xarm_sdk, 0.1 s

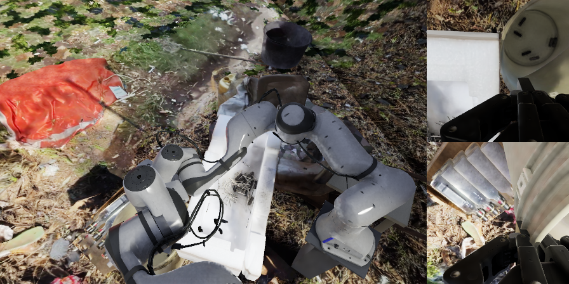R 672 66 38, 26 39 -88, -72 69 9, 7. L 471 111 235, -1 -2 -100, 93 36 -2, 0. Camera 195 237 1096, 33 -45 -83, -81 -59 0
right.set_servo_cartesian([671.7, 66.3, 38.1, 174.1, 27.5, -136.3])
right.set_gripper_position(65)
left.set_servo_cartesian([470.8, 111.3, 234.8, -178.8, 0.8, 111.1])
left.set_gripper_position(3)

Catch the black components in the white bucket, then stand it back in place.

right.set_servo_cartesian([669.9, 67.1, 38.1, 173.4, 27.5, -136.6])
right.set_gripper_position(1)
left.set_servo_cartesian([470.5, 119.9, 244.2, -179.9, -0.1, 110.9])
left.set_gripper_position(0)
